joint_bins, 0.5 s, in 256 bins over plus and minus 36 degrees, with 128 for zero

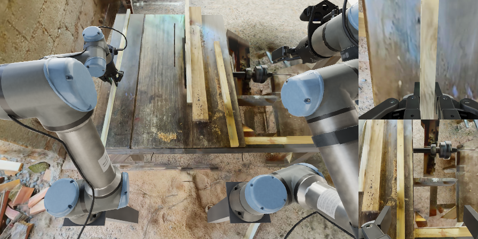R joints -73 -53 -111 -78 81 15, 369 -400 424, 49 -2 -87, -2 -100 1, 87. L joints -82 -111 -107 -52 90 8, 574 279 54, 0 -1 -100, -1 -100 1, 18. Camera -105 -40 919, 47 -1 -88, -2 -100 1

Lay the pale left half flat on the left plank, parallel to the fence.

128 128 128 128 128 128 255 127 124 126 134 128 128 0
